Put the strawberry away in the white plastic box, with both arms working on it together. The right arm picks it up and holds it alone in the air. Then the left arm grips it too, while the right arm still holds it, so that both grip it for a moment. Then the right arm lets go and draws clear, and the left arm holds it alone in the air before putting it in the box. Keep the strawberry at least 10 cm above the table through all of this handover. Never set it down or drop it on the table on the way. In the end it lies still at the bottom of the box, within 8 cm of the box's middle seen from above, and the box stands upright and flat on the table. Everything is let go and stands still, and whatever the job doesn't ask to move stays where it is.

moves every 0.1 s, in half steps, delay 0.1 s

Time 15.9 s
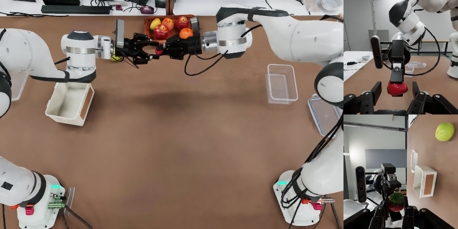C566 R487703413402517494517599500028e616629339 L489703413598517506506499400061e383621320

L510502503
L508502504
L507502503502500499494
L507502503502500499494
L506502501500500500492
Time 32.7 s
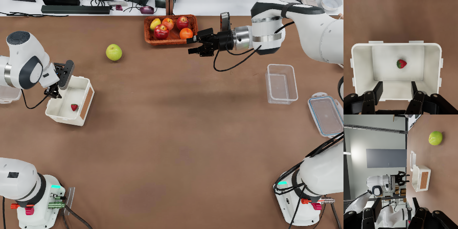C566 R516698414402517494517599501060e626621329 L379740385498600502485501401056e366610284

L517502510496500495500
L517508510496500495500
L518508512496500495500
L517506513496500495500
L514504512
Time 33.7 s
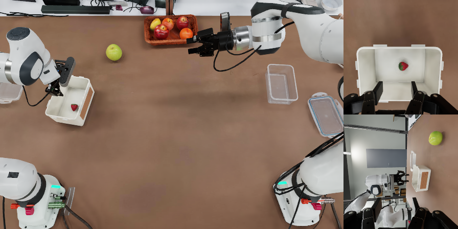C566 R516698414402517494517599501060e626621329 L381741387500600500485500401056e367610285

L498496497
L499496496
L500496497
L500496497
L500496497
L500496497
L500496497
L499496498
L499496498
L499498496
L499498496
hold
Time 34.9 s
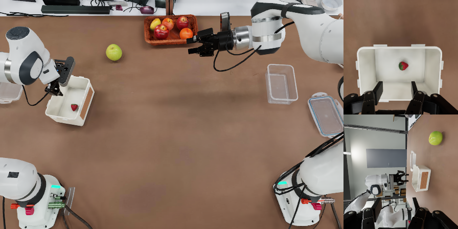C566 R516698414402517494517599501060e626621329 L381740387500600500485500401056e367610285

hold
L499504496
L499504496
L499504498
hold
hold
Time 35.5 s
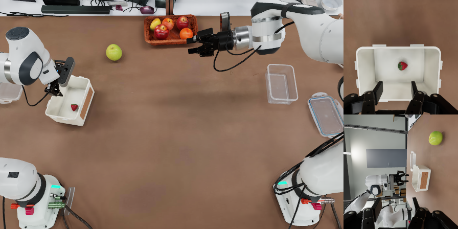C566 R516698414402517494517599501060e626621329 L381741386500600499485499401056e367610284

hold
hold
hold
hold
hold
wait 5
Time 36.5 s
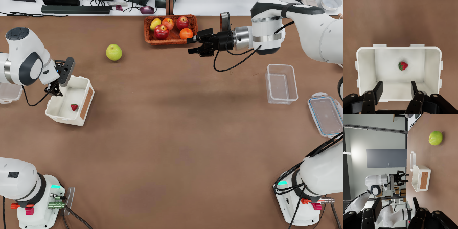C566 R516698414402517494517599501060e626621329 L381741387500600500485500401056e367610284

hold
hold
hold
hold
hold
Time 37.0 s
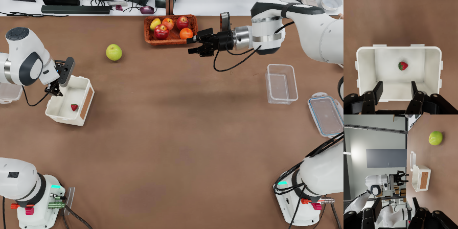C566 R516698414402517494517599501060e626621329 L381741387500600500485500401056e367610284

done
